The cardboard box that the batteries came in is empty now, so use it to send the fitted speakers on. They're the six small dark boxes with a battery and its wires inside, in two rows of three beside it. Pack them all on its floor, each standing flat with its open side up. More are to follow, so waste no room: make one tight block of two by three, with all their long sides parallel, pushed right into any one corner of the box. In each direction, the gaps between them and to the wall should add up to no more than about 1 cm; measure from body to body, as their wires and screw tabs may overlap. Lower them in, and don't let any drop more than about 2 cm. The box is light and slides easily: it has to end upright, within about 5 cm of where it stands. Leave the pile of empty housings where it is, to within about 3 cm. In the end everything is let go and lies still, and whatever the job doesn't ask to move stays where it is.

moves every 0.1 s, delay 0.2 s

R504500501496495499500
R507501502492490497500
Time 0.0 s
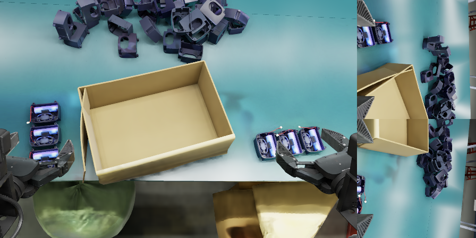C567 R580665312477558578596500528108e582652190 L442668309511559580599497488108e421654188

R517499507489485493500
R520500508485480491500
R525500509484478488500
R524502509484477487500
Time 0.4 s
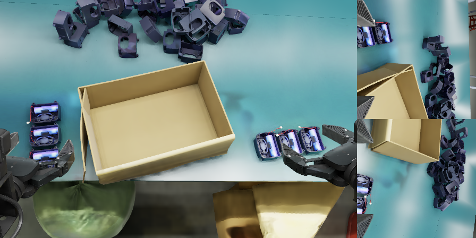C567 R584666313465572560587501549108e600643200 L442668309511559580599497488108e421654188

R523506508485477486495
R524508507486477485495
R524512506487477484495
R524514506488477483500
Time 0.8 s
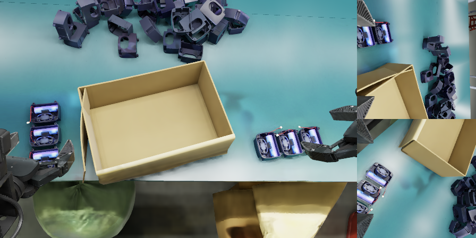C567 R592668316465588531566500575105e622620216 L442668309511559580599497488108e421654188

R524519506490477482500
R525521506491478481500
R524525506493478480500
R520528510495477481500
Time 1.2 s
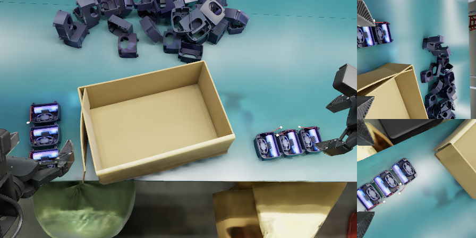C567 R603677318486599505533499594103e627605230 L442668309511559580599497488108e421654188

R517536509496477482500
R518542508497477482500
R515543505499480484495
R514541504500483486495
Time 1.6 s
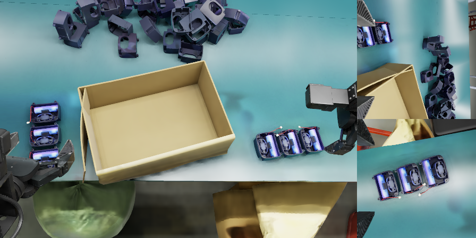C567 R611689321510599501503499600103e624610236 L442668309511559580599497488108e421654188

R510530502500488490495
R506522501499492493500
R503510502500496497500
R500504501
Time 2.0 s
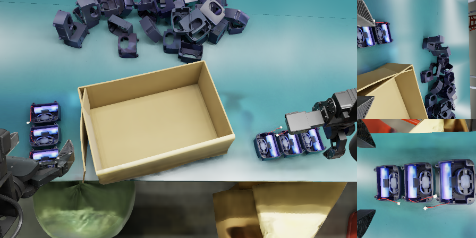C567 R616702323526596504484500599097e622615238 L442668309511559580599497488108e421654188

hold
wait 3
R502508501
R502517501
R501524500
